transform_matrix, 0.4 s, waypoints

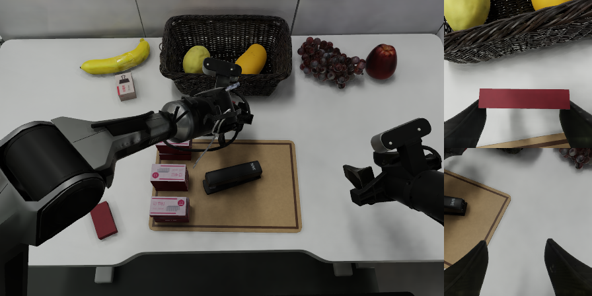R 238 -232 174, 61 28 -74, 42 -91 0, 54. L 413 14 73, 56 0 -83, -21 -97 -14, 67. Camera 2 -2 699, 45 1 -89, 1 -100 -1
right matrix: 0.667 0.422 0.614 0.238 0.312 -0.907 0.284 -0.232 0.676 0.003 -0.737 0.174; gripper: 0.054
left matrix: 0.800 -0.207 0.563 0.413 -0.247 -0.969 -0.004 0.014 0.546 -0.136 -0.826 0.073; gripper: 0.067

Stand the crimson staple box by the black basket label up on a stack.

left matrix: 0.438 -0.526 0.729 0.350 -0.799 -0.599 0.048 0.056 0.412 -0.603 -0.683 0.175; gripper: 0.056
